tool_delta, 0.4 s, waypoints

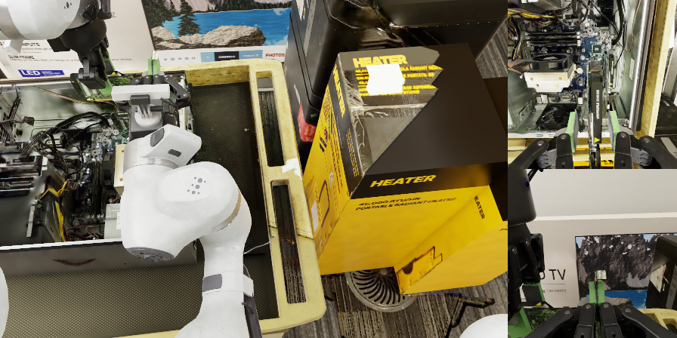R -178 649 513, -8 1 100, 100 1 8, 3. L -271 678 510, 2 100 -1, -8 2 100, 39. Camera 957, 0 90 43, 100 0 0

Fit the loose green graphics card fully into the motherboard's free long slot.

R500500499500500500497 L500502499500501500501
